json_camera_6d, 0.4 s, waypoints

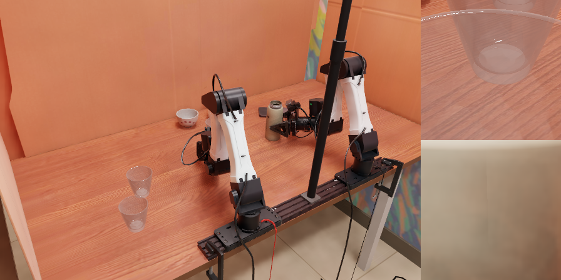R 269 -68 1481, -94 -2 33, 30 -48 82, 81. L 10 23 1391, 1 -27 96, 100 1 -1, 73. Camera 782, 0 -85 -52
{"right": {"position": [0.269, -0.068, 1.481], "rotation": [-0.142, -0.875, -0.462, 0.296, -0.483, 0.824], "gripper": 0.081}, "left": {"position": [0.010, 0.023, 1.391], "rotation": [0.010, -0.962, -0.273, 1.000, 0.013, -0.009], "gripper": 0.073}}

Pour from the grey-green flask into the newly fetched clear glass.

{"right": {"position": [0.269, -0.069, 1.480], "rotation": [-0.142, -0.875, -0.463, 0.296, -0.484, 0.824], "gripper": 0.059}, "left": {"position": [0.045, 0.029, 1.395], "rotation": [0.044, -0.969, -0.244, 0.986, 0.081, -0.144], "gripper": 0.066}}
